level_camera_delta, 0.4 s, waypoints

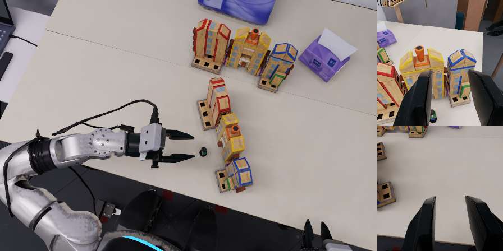R 297 714 -30, 16 43 89, 98 2 -19, 30. L 1 606 134, 97 25 1, 0 1 -100, 35. Camera 857, 0 96 29, 100 0 0

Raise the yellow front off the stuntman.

R500500500500500500501 L389556588500450498501
